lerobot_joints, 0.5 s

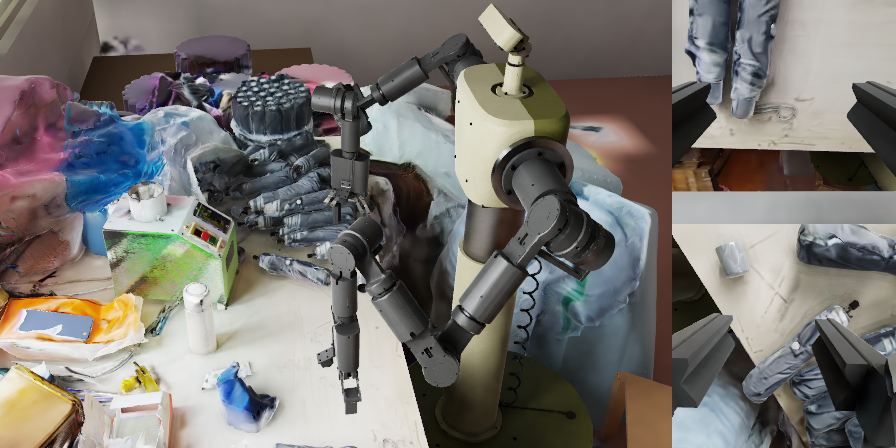R joints -35 85 46 -101 52 130 4, 331 -171 170, 1 0 -100, 89 -46 1, 53. L joints -126 -78 111 -111 -34 140 -40, 403 429 169, -3 1 -100, 4 -100 -1, 78. Camera 533 1500 1315, -8 -82 -56, -99 10 0
{"right_j1.pos": -35.4, "right_j2.pos": 84.8, "right_j3.pos": 46.0, "right_j4.pos": -100.6, "right_j5.pos": 51.9, "right_j6.pos": 130.1, "right_j7.pos": 3.6, "right_grip.pos": 68, "left_j1.pos": -126.2, "left_j2.pos": -78.3, "left_j3.pos": 111.4, "left_j4.pos": -111.2, "left_j5.pos": -33.8, "left_j6.pos": 139.5, "left_j7.pos": -39.7, "left_grip.pos": 100}

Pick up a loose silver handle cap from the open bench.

{"right_j1.pos": -36.5, "right_j2.pos": 95.7, "right_j3.pos": 33.6, "right_j4.pos": -88.3, "right_j5.pos": 46.6, "right_j6.pos": 118.5, "right_j7.pos": -11.7, "right_grip.pos": 69, "left_j1.pos": -126.6, "left_j2.pos": -78.4, "left_j3.pos": 111.6, "left_j4.pos": -110.8, "left_j5.pos": -33.7, "left_j6.pos": 139.4, "left_j7.pos": -39.7, "left_grip.pos": 100}
